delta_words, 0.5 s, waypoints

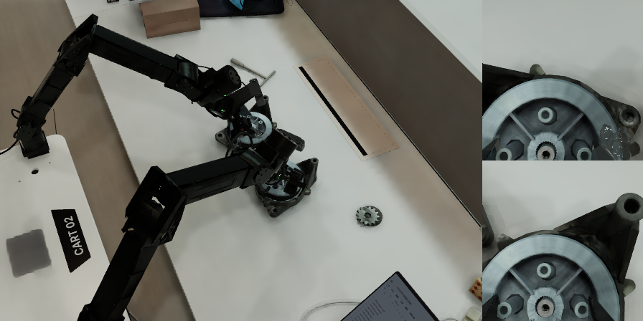R 91 1114 828, 31 79 53, 85 2 -53, 63. L 19 1113 992, 63 77 14, 22 0 -97, 63. Camera 1182, 0 79 62, 100 0 0

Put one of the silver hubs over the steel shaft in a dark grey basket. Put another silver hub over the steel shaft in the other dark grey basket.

R right 2 near 2 cw 18 close 40 L left 2 near 4 cw 18 close 41
